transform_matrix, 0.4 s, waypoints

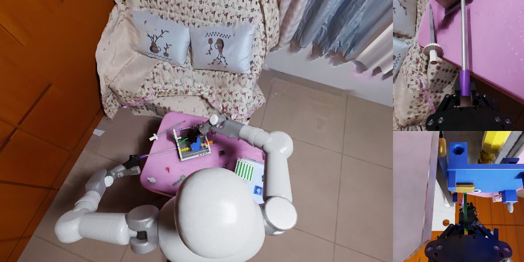R 449 80 135, -14 70 -70, -98 -20 -1, 4. L 382 387 48, 59 -61 -53, -75 -15 -65, 16. Camera 46 33 1262, 37 -1 -93, -7 -100 -2
right matrix: 0.141 -0.981 -0.136 0.449 -0.687 -0.196 0.700 0.080 -0.713 -0.006 -0.701 0.135; gripper: 0.004
left matrix: -0.313 -0.746 0.588 0.382 -0.779 -0.153 -0.608 0.387 0.544 -0.648 -0.533 0.048; gripper: 0.016

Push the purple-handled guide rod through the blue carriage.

right matrix: 0.128 -0.983 -0.134 0.449 -0.690 -0.186 0.700 0.081 -0.713 0.003 -0.702 0.121; gripper: 0.000
left matrix: -0.308 -0.754 0.581 0.383 -0.776 -0.154 -0.611 0.387 0.550 -0.639 -0.538 0.048; gripper: 0.000
